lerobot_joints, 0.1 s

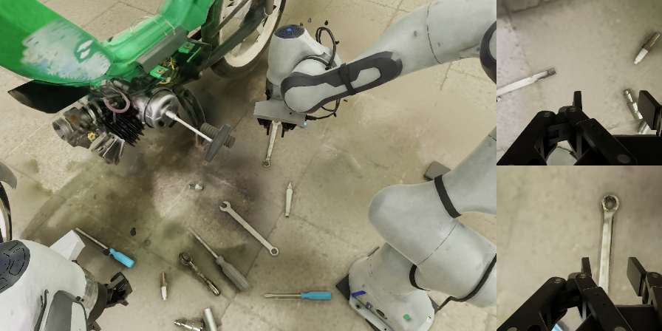R joints -83 38 74 -131 -45 130 69, 498 -369 97, -5 6 -100, 75 66 0, 41. L joints -27 -41 18 -167 14 126 150, 298 244 196, 0 0 -100, 14 -99 0, 59. Camera 50 86 904, 42 -33 -85, -61 -79 0
{"right_j1.pos": -82.7, "right_j2.pos": 37.6, "right_j3.pos": 73.8, "right_j4.pos": -131.1, "right_j5.pos": -44.7, "right_j6.pos": 129.6, "right_j7.pos": 69.1, "right_grip.pos": 46, "left_j1.pos": -26.5, "left_j2.pos": -41.4, "left_j3.pos": 18.1, "left_j4.pos": -167.1, "left_j5.pos": 14.0, "left_j6.pos": 126.4, "left_j7.pos": 149.7, "left_grip.pos": 67}

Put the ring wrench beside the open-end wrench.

{"right_j1.pos": -78.9, "right_j2.pos": 40.9, "right_j3.pos": 71.2, "right_j4.pos": -125.8, "right_j5.pos": -42.2, "right_j6.pos": 125.7, "right_j7.pos": 68.1, "right_grip.pos": 46, "left_j1.pos": -26.5, "left_j2.pos": -41.4, "left_j3.pos": 18.1, "left_j4.pos": -167.1, "left_j5.pos": 14.0, "left_j6.pos": 126.4, "left_j7.pos": 149.7, "left_grip.pos": 67}
